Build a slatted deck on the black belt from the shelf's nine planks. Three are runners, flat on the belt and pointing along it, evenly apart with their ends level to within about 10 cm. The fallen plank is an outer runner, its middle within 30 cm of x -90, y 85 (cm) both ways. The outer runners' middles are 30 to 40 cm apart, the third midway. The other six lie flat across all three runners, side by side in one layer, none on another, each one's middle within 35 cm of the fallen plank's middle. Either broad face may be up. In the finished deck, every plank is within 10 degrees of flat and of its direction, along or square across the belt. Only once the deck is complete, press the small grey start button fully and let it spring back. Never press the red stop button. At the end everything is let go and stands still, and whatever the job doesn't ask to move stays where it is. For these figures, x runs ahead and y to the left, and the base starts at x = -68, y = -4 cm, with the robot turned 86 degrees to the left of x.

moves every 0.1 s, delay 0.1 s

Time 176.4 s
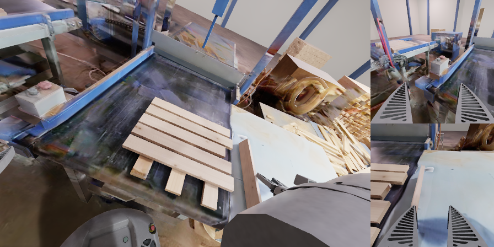C544 R651637327511565576599499486075e589565198 L412607294466538586593500536119e471552142 E471551

R508502497
R510495499
R513489500
R508493500
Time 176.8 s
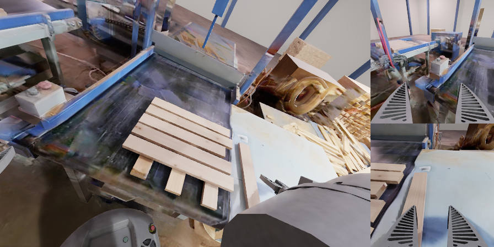C544 R655636326511565575599499486075e591565199 L412607294466538586593500536119e471552142 E471551

R502500498
R500501497
R499501497
R500501497
hold
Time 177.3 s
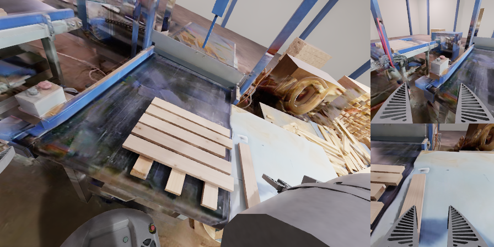C544 R657635326511565575599499486075e592564199 L412607294466538586593500536119e471552142 E471551

hold
hold
hold
R493503500498500500540
R487507501496500501540
